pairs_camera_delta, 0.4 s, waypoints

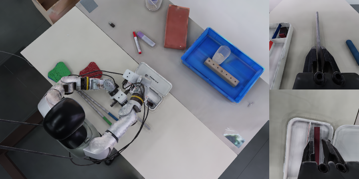R 11 -33 1468, -19 -2 98, 52 -85 8, 15. L -29 99 1431, 63 72 29, -70 69 -18, 7. Camera 1431, 1 -25 -97

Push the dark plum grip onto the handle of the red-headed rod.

R: position x=-2 y=+2 z=-7 rotation rx=-0.5 ry=-0.4 rz=+0.2 grip=-9 | L: position x=+0 y=+0 z=+0 rotation rx=+0.0 ry=+0.1 rz=+0.0 grip=-6
